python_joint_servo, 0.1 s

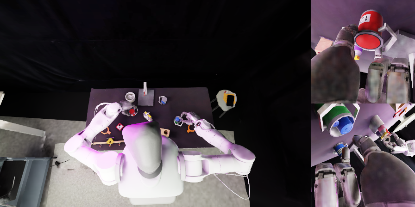R joints 21 -86 32 111 -77 -20 6, 356 -264 107, 9 63 -77, -98 17 2, 20, tips -40 -81 193, -37 -111 196, -24 -81 96, -2 -80 90, 17 -88 80. L joints 57 -61 21 99 -123 17 18, 426 170 102, -9 -15 -98, 85 -52 0, 52, tips -47 68 189, -48 138 195, -24 86 93, -4 87 86, 15 92 76. Camera 41 -14 1267, 36 -2 -93, -3 -100 2
right.servo_j([0.372, -1.499, 0.560, 1.933, -1.339, -0.343, 0.104])
right.gripper.move(0.020)
right.move_thumb(-0.040, -0.081, 0.193)
right.move_index(-0.037, -0.111, 0.196)
right.move_middle(-0.024, -0.081, 0.096)
right.move_ring(-0.002, -0.080, 0.090)
right.move_little(0.017, -0.088, 0.080)
left.servo_j([1.000, -1.071, 0.367, 1.725, -2.146, 0.292, 0.309])
left.gripper.move(0.052)
left.move_thumb(-0.047, 0.068, 0.189)
left.move_index(-0.048, 0.138, 0.195)
left.move_middle(-0.024, 0.086, 0.093)
left.move_ring(-0.004, 0.087, 0.086)
left.move_little(0.015, 0.092, 0.076)

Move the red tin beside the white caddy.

right.gripper.move(0.022)
right.move_thumb(-0.040, -0.082, 0.193)
left.servo_j([1.075, -1.035, 0.413, 1.823, -2.081, 0.458, 0.204])
left.gripper.move(0.007)
left.move_thumb(-0.047, 0.067, 0.189)
